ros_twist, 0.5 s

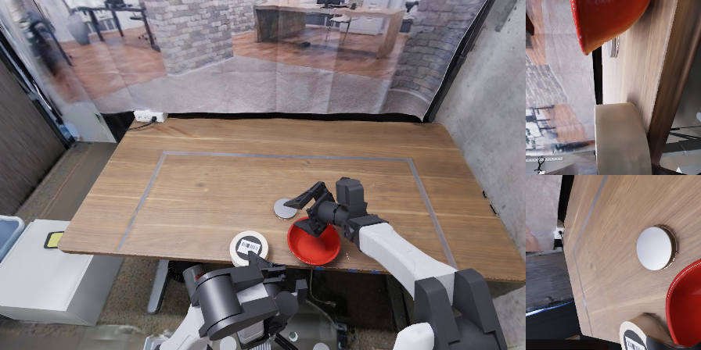R 379 -32 149, 57 62 -54, -31 -44 -84, 73. L 281 84 34, 98 16 -14, -13 -3 -99, 74. Camera -59 23 824, 65 4 -75, 6 -100 -1

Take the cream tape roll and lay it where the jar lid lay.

right_twist: {linear: {x: -0.020, y: -0.008, z: 0.000}, angular: {x: 0.19, y: 0.12, z: -0.10}}
right_gripper: {position: 0.073}
left_twist: {linear: {x: 0.001, y: 0.000, z: 0.000}, angular: {x: 0.01, y: 0.00, z: 0.00}}
left_gripper: {position: 0.074}
